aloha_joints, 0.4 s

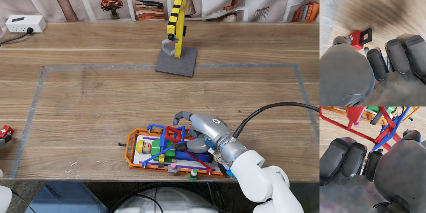R joints -85 -32 -18 -146 -45 -26 27, 375 -17 159, 8 64 -77, -99 13 0, 57, tips -40 -137 230, -36 -203 231, -10 -145 132, 11 -149 125, 27 -153 115. L joints 82 31 -18 -108 32 41 -9, 446 567 29, 47 -15 -87, 32 95 1, 40, tips -31 141 236, -30 190 236, -4 146 139, 19 148 135, 33 153 123. Camera 38 34 879, 52 -1 -86, -2 -100 0
[1.429, 0.533, -0.309, -1.891, 0.557, 0.718, -0.150, 0.42, -0.031, 0.141, 0.236, -0.030, 0.190, 0.236, -0.004, 0.146, 0.139, 0.019, 0.148, 0.135, 0.033, 0.153, 0.123, -1.476, -0.559, -0.306, -2.549, -0.783, -0.445, 0.471, 0.61, -0.040, -0.137, 0.230, -0.036, -0.203, 0.231, -0.010, -0.145, 0.132, 0.011, -0.149, 0.125, 0.027, -0.153, 0.115]

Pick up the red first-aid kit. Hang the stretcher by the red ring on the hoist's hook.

[1.407, 0.528, -0.291, -1.856, 0.554, 0.697, -0.138, 0.29, -0.029, 0.144, 0.235, -0.029, 0.186, 0.236, -0.004, 0.146, 0.139, 0.019, 0.148, 0.135, 0.033, 0.153, 0.123, -1.456, -0.553, -0.334, -2.532, -0.802, -0.448, 0.472, 0.48, -0.039, -0.140, 0.230, -0.035, -0.199, 0.231, -0.010, -0.145, 0.132, 0.011, -0.149, 0.125, 0.027, -0.153, 0.115]
